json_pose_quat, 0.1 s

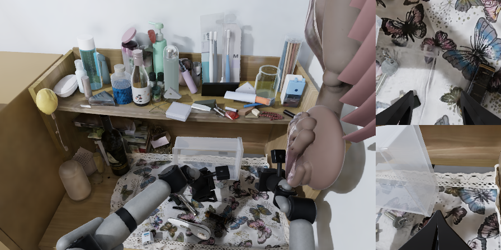R 586 -211 131, 84 29 -46, 23 -96 -18, 0. L 519 -52 69, 11 -58 -81, -99 -12 -4, 47. Camera 29 19 803, 76 4 -65, 7 -100 2
{"right": {"position": [0.586, -0.211, 0.131], "rotation": [0.137, -0.852, -0.053, -0.503], "gripper": 0.000}, "left": {"position": [0.519, -0.052, 0.069], "rotation": [0.189, 0.708, -0.634, 0.246], "gripper": 0.047}}

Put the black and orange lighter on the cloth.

{"left": {"position": [0.505, -0.041, 0.068], "rotation": [0.189, 0.663, -0.694, 0.207], "gripper": 0.048}}
